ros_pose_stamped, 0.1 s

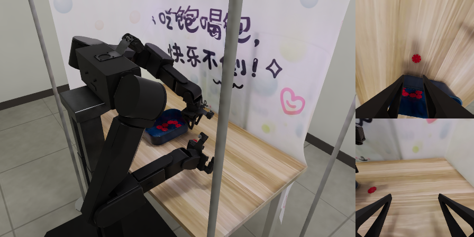R 290 -217 91, 93 3 -37, 2 -100 -3, 99. L 364 -15 91, 4 -3 -100, -96 -28 -3, 39. Camera -340 -858 877, 49 67 -56, 81 -59 0
right_pose: {position: {x: 0.2900, y: -0.2174, z: 0.0915}, orientation: {x: -0.829, y: -0.003, z: -0.559, w: 0.017}}
right_gripper: {position: 0.0992}
left_pose: {position: {x: 0.3644, y: -0.0149, z: 0.0912}, orientation: {x: -0.801, y: 0.598, z: -0.027, w: 0.001}}
left_gripper: {position: 0.0392}

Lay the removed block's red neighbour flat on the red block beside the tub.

right_pose: {position: {x: 0.2900, y: -0.2173, z: 0.0912}, orientation: {x: -0.829, y: -0.003, z: -0.558, w: 0.017}}
right_gripper: {position: 0.0998}
left_pose: {position: {x: 0.3609, y: 0.0219, z: 0.1069}, orientation: {x: -0.800, y: 0.600, z: -0.017, w: 0.008}}
left_gripper: {position: 0.0385}
